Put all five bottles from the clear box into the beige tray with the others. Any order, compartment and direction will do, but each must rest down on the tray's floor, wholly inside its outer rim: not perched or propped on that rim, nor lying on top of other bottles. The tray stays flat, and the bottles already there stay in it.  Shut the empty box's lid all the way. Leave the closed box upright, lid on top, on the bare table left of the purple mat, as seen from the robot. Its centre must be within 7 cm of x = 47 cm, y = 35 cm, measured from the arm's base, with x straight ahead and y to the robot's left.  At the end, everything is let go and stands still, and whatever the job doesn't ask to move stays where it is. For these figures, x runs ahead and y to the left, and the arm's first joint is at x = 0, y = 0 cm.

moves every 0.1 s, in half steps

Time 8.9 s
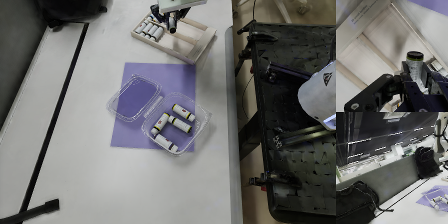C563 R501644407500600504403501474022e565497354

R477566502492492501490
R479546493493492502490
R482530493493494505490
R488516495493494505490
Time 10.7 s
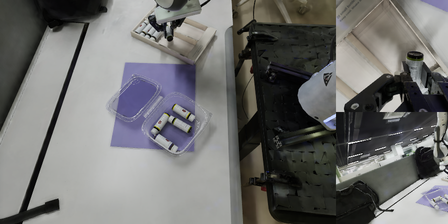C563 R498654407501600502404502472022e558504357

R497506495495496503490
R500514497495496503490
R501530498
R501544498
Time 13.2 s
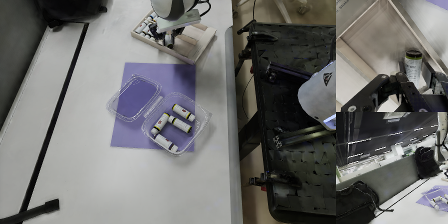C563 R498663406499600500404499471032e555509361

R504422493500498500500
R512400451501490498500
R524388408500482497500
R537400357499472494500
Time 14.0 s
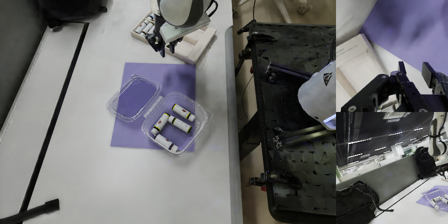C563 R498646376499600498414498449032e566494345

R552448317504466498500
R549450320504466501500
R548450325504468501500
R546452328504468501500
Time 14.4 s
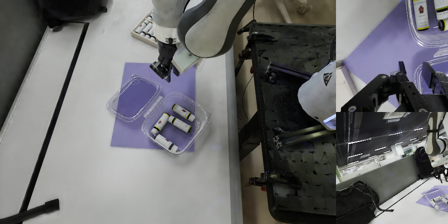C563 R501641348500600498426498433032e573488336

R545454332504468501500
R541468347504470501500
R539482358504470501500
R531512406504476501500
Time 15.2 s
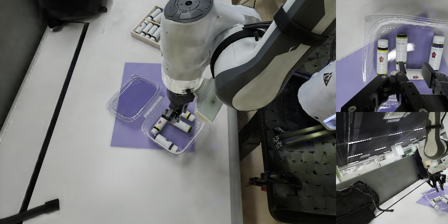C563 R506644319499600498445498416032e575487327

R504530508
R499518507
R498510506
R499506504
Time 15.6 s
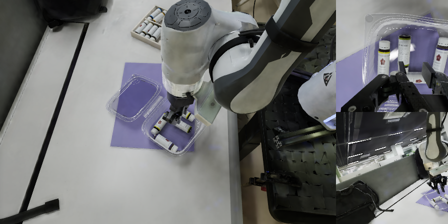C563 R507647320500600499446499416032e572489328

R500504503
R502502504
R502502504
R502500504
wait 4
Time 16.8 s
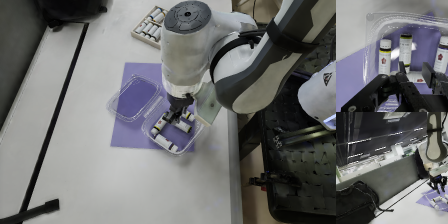C563 R506647320499600500445500416032e571489327

hold
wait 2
R502510501
R503518500
R503542500
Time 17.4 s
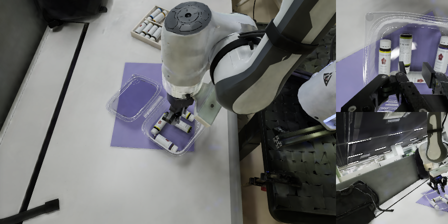C563 R506647321499600500445500416032e571489327

R503562500498498499500
R501574498
R500578497
R494568498
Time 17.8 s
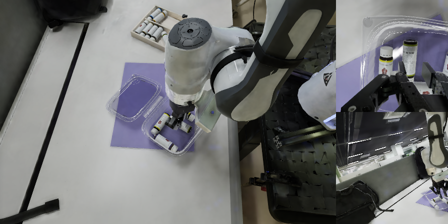C563 R508657320499600500445499416032e563494327

R491556498
R490540500
R490530500
R490520500
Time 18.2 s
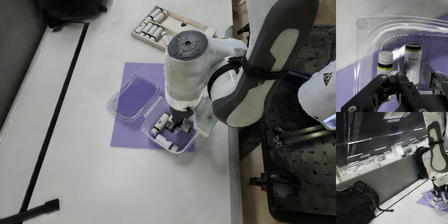C563 R508663320500600500445500416032e558498326

R490514500
R493508499
R493506499
R494504501
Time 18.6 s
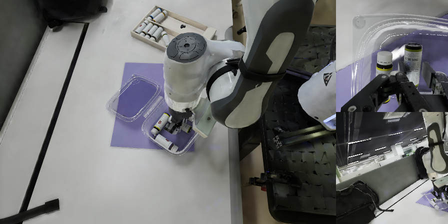C563 R507664320500600500445500416032e556499326

R494502501
R494502501
R496502499
R496502499
R496504499
R496504499
R496504499
R494502501
R494502501
R497502500
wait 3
R497502500500498500467
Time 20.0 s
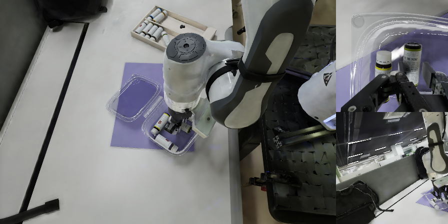C563 R507664320500600500445499416031e556499326

R497502500500498500467
R497502500500498500470
R497502500500498500477
R497492500500498500477
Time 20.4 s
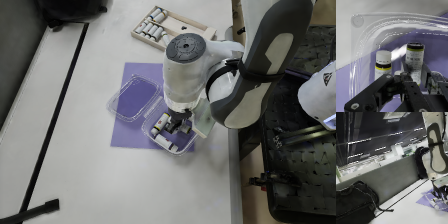C563 R507664320500600500445499416022e556499326

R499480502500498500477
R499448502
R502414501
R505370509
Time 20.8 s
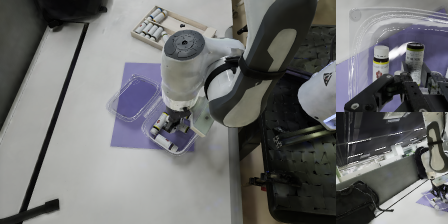C563 R505660320499600500446499416022e560497326

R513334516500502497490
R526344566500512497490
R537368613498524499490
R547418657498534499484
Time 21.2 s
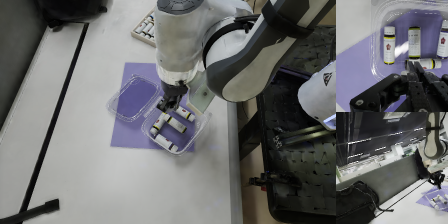C563 R503641329498600501440499420003e574487329

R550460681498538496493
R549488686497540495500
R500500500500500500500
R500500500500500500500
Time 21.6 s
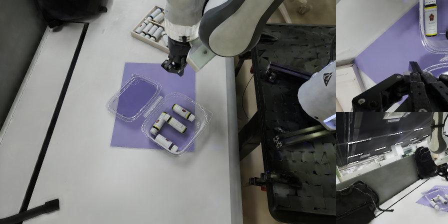C563 R507638352498600502428500430000e579485335

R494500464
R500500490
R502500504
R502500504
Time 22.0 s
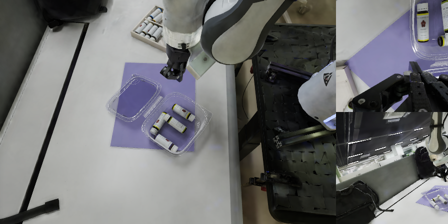C563 R506638347498600502431500428000e579485333

hold
hold
hold
R501500493500500503538
R502498481502498504538
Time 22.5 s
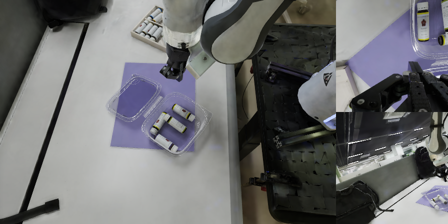C563 R506638347497600502430500428007e579485333

R502496450507492511535
R505496421511488515526
R509496385516482521517
R512496362520478527507
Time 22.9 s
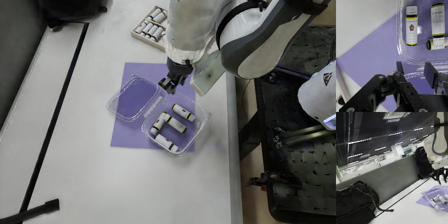C563 R504639338490599509435500424038e579485330

R513506371518480525500
R513514384517482524500
R506526417512486517500
R500538446508492512500e455526448
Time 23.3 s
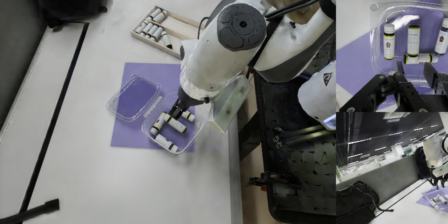C563 R506641322478596515442500418037e578486325

R490540474505496507500
R485536493
R484526500
R487518500
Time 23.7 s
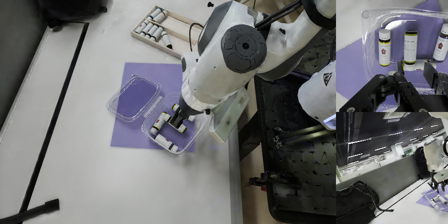C563 R506645321477596516442500418037e573489320

R490508497
R494502495
R495500493
R497498495
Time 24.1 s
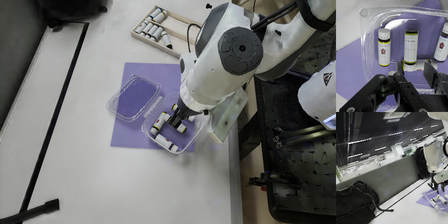C563 R505646321477596517442500418037e571490319

R497498495
R497498495
R498498493
R498498493
R498498493
R498498493
R497498495
R497500495
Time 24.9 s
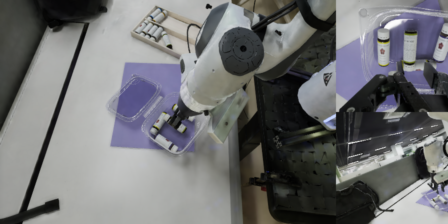C563 R505646321476596516443500418037e571490319

R497500497
hold
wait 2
R498508499
R497518497500498500500
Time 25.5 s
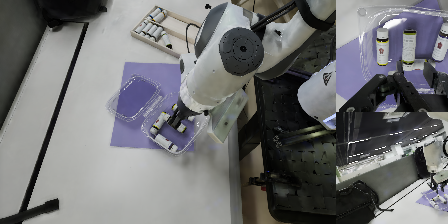C563 R505646320476596516443500418037e570490318

R493540499498496499500
R490560500
R489570501500496497500
R487574503
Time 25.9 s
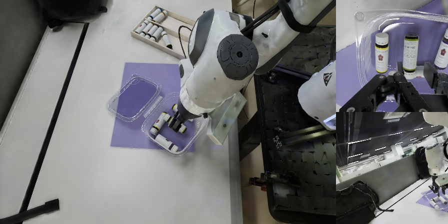C563 R505652320476596514445499417037e565496312

R486566501
R486556501
R489544501
R490534502e487552435
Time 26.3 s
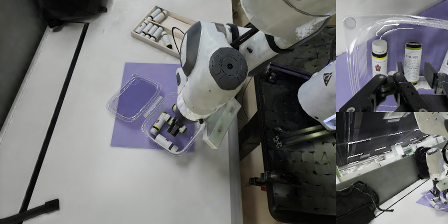C563 R504659320477596515445499417037e560506297

R492524504e489530470
R492514506
R495504506
R495502503
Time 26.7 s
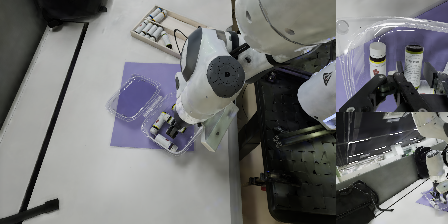C563 R503662320477596516444500417037e559510292

R496500502
R496500502
R497500503
R497500503
R497500503
R497500503
R497500503
hold
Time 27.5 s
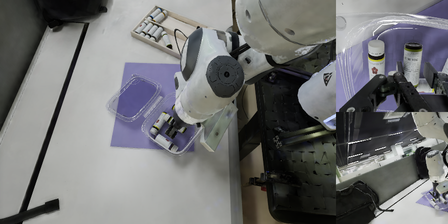C563 R502662320476596516445500417037e559510293

R503502503
R506504502
R508504499
R505502497
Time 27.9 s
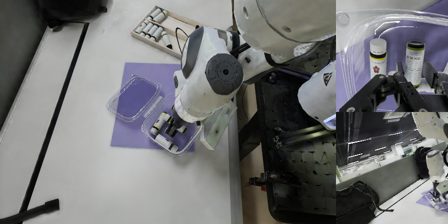C563 R502662321476596515445500416037e558510293

R505502497
R503500497498500499462
R503500497500500500462
R503500497500500500465
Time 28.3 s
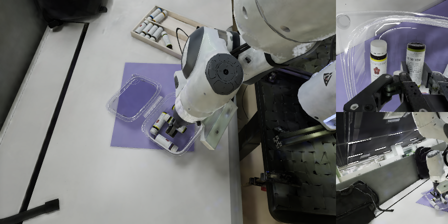C563 R503662321477596515445500416023e558510293

R503500497500500500475e501494508
R504488495500500500477e507476524
R508478494500500500477
R515446491501500498477
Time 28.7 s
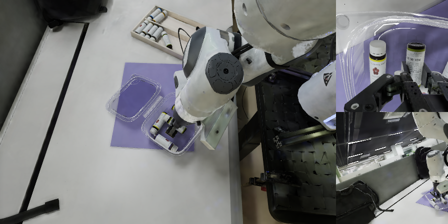C563 R503662321477596515446500416022e559508296

R519412490e566374656
R523366498500504500490
R525324513497506503490
R531338575493516499490
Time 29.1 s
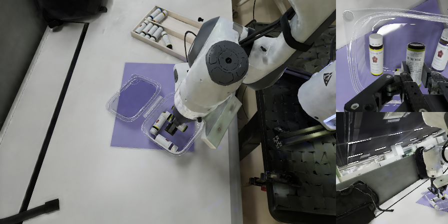C563 R503650320478597514443499418022e566494316

R548372625490524497490
R556426662488532490490
R554468677486536489490
R547492676486536486490
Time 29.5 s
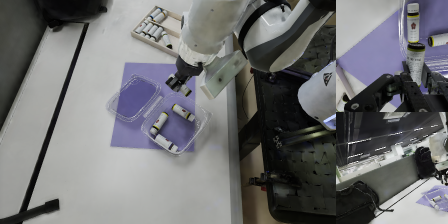C563 R507639345482598511430495429022e580484332

R535504671486536486490
R528506668486536486490
R517508665486536486490
R506512666486538483490
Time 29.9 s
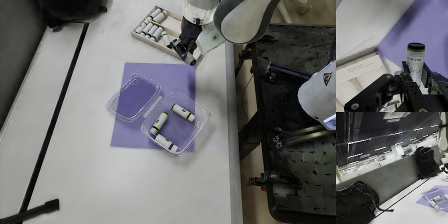C563 R513639373489599507417495445022e580485340

R501516666486538483490
R494530655486534483490
R489542646487532484490
R483566605490522487490
